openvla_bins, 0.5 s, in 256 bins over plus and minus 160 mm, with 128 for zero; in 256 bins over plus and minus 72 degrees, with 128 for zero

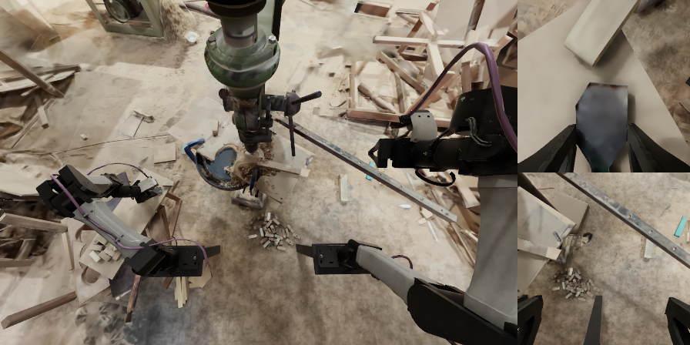R 350 -51 470, -2 -11 99, 100 0 2, 90. L -568 104 947, 31 12 94, 60 75 -29, 37. Camera 720, 1 -35 -94

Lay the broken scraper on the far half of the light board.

128 128 128 128 128 128 255 129 128 129 128 128 128 0
